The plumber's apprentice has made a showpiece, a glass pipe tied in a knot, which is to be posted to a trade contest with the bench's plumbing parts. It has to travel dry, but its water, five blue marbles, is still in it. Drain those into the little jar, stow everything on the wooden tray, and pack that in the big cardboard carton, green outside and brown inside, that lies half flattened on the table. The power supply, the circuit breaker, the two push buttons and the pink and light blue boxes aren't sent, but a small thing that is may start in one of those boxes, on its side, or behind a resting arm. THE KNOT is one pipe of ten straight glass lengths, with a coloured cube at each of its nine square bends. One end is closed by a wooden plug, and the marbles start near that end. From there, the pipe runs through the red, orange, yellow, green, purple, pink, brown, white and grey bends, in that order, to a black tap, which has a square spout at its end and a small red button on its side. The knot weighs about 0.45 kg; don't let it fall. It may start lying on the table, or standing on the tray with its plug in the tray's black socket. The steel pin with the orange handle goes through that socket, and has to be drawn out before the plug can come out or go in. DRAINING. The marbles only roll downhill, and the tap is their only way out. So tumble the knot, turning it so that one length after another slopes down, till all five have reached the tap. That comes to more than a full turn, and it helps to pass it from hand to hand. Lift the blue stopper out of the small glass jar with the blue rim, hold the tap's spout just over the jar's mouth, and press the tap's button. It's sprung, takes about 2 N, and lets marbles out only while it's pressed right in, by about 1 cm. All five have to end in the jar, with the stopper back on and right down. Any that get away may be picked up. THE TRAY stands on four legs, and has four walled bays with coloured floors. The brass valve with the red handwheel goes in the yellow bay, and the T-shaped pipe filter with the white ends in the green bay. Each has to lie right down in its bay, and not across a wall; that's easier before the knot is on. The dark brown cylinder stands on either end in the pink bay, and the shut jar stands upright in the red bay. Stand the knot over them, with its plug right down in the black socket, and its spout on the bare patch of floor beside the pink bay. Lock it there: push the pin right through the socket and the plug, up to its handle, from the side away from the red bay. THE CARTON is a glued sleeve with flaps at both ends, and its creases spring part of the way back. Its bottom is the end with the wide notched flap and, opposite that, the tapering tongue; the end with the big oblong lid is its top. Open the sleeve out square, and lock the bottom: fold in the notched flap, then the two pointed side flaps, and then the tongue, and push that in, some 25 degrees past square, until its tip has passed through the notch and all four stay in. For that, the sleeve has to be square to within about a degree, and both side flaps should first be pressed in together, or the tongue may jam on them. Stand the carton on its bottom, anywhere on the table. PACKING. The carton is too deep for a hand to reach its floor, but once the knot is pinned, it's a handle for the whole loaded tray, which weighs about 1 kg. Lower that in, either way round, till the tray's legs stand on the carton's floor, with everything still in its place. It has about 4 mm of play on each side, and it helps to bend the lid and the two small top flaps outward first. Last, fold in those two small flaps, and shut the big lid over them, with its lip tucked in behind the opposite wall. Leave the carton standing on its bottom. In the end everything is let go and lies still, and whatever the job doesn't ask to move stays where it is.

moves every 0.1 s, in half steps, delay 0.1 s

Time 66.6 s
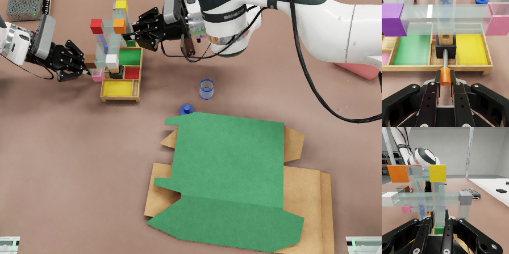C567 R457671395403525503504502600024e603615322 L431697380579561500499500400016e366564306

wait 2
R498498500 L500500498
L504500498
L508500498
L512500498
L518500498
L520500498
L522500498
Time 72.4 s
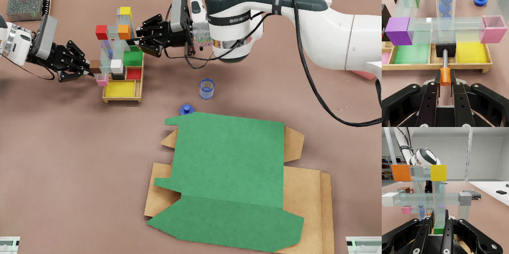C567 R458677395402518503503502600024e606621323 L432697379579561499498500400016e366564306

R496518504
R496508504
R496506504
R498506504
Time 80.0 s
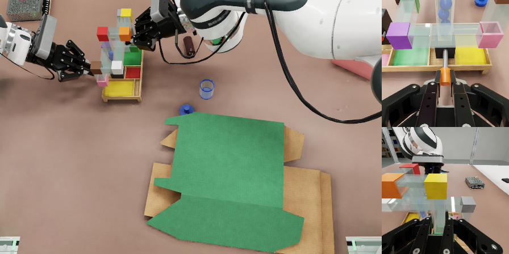C567 R456675395411545500500499600024e593608317 L432697379579561499499500400016e366564306

R500452496
R502458496
R502464496
R504466496
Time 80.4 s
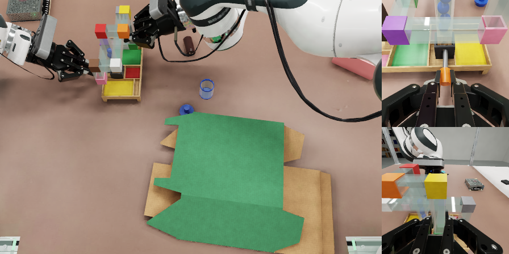C567 R455673395411545500500499600024e593606317 L432697379579561499499500400016e366564306

R504468496
R504468496
R504470496
R504472498
R506480498
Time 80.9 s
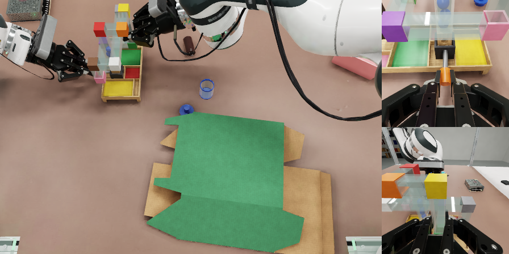C567 R455670395410545500500500600024e594605317 L431697379579561499499500400016e366564306

R506492498
R504504498
R502510498
R500510498
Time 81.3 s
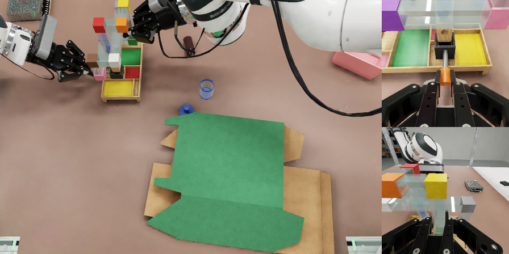C567 R456669395411545500500500600024e595603317 L431697379579561499499500400016e366564306

R498506498
R498506498
R498506498
R498506498
R498506498
R498506498
R498506498
R498502498 L504500500
R498496500 L510500500
R498488500 L516500500
R498482500 L522500500
R498480502 L520502502
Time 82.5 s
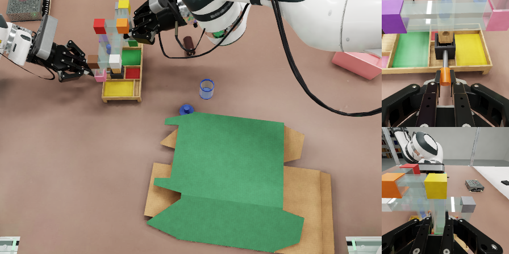C567 R456669394411545499499501600024e595603317 L433697379579561498498500400016e366564306

R496470506 L518504504
R496462506 L516504506
R496458506 L516504508
R498456508 L518504508
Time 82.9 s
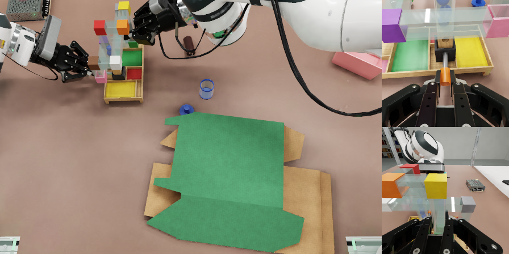C567 R456669394411545499499501600024e595602317 L435696378579561498497501400016e367564306

R498454508 L518504510
R498458506 L514504510
R498464506 L510506512498494502490
R500470504 L506506514498494502490
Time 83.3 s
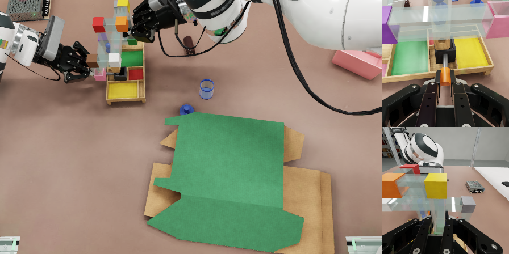C567 R456667394411545499499500600024e595602317 L437696377579561497496501400016e367564306

R500472504 L504506514498494502490
R500474506 L504504514498494500490
R500472506 L504504514498494500490
R500474506 L504504514
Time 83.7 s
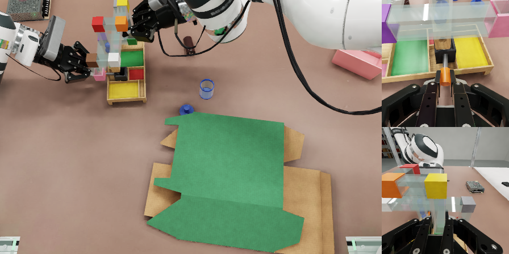C567 R456666394411545499499501600024e595601317 L437696378579562497496500400016e368564306

R500480504 L504504514
R502490502 L504502512
L504502512
R502508502 L502502508
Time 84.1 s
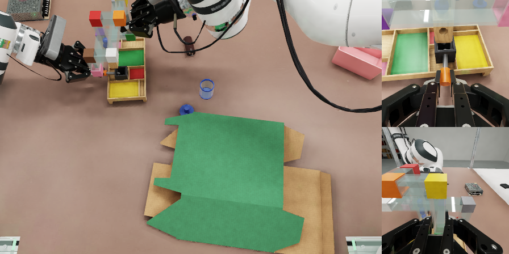C567 R456662394411545499499500600024e595599316 L437697379579562498498500400016e368564306

R502508504 L500502506
R500504504
hold
R498498502
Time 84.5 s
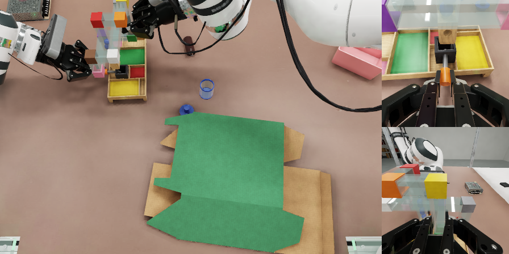C567 R456663394411546500500500600024e595599317 L438697380579561499498500400016e368565306

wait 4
R506498502
R516498502 L498500498
R530498503
R542498503
R550498499
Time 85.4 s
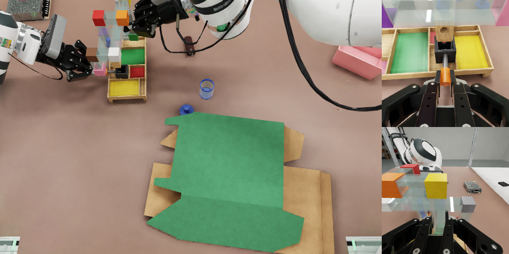C567 R459663396411545501501501600024e597598317 L438697380579561499498500400016e368565306

R556498497
R548502493
R538508491
R524518489
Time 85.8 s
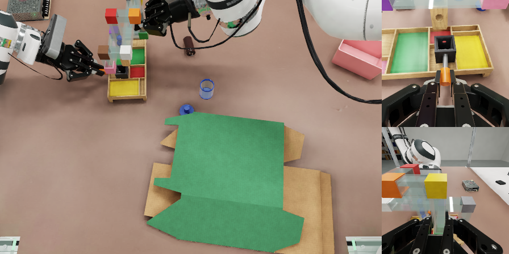C567 R466664397410545501501502600024e602597319 L437697380579561499498500400016e368565306

R512526488
R504530488
R500534492
R498534496
